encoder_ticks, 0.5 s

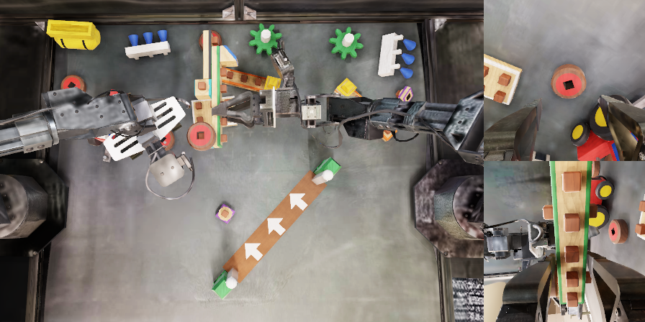R joints -32 24 33 -40 -59 112, 176 39 128, -2 100 -8, -1 -8 -100, 31. L joints 25 2 28 1 59 79, 143 168 72, 0 -1 -100, -56 83 0, 64. Camera -6 -8 861, 12 1 -99, 0 -100 -1
1687,2316,2423,1595,1380,3328,31,2328,2069,2372,2056,2716,2942,64

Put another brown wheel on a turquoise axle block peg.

1686,2316,2423,1593,1379,3328,0,2337,2089,2386,2056,2694,2950,65
